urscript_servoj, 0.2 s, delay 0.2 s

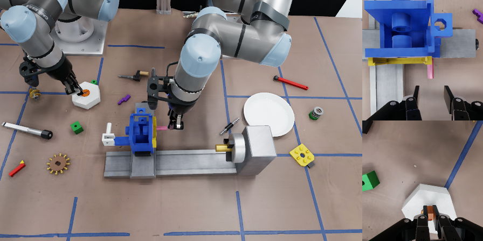R joints 74 -98 141 -129 -81 53, 341 -286 56, -5 17 -98, -94 -35 -2, 12. L joints -107 -108 -104 -58 80 72, 487 31 117, -6 -18 -98, -100 -1 6, 40. Camera 869 17 792, -49 6 -87, 2 100 5
servoj([1.2980, -1.7108, 2.4656, -2.2494, -1.4110, 0.9210]) # right
rq_move(219) # right
servoj([-1.8721, -1.8787, -1.8103, -1.0187, 1.3895, 1.2550]) # left
rq_move(138) # left

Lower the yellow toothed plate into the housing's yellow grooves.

rq_move(254) # right
servoj([-1.8117, -1.8390, -1.7902, -1.1010, 1.3629, 1.3691]) # left
rq_move(139) # left
